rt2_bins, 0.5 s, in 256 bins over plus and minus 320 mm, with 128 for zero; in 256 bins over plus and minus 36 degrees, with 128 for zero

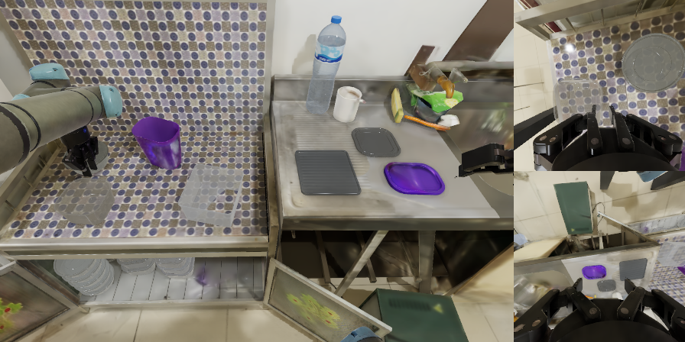R 383 -362 422, 48 2 -87, -1 100 2, 88. L 523 596 115, -14 0 -99, 99 4 -14, 30. Camera 3 -8 773, 67 9 -73, 15 -99 2

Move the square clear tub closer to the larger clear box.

0 128 128 128 128 128 128 0 126 128 113 128 130 130 168
